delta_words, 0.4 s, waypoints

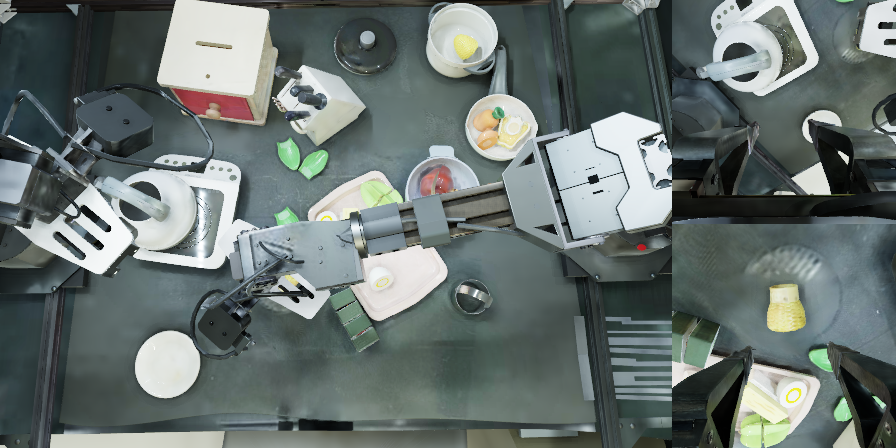R -69 637 61, 1 100 2, -77 -1 63, 57. L -249 465 84, -1 100 -1, 79 1 -61, 42. Camera 708, 1 98 20, 100 -1 0

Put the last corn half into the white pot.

R left 3 up 8 near 6 ccw 1 tipleft 1 open 1 L right 0 tipaway 0 open 1
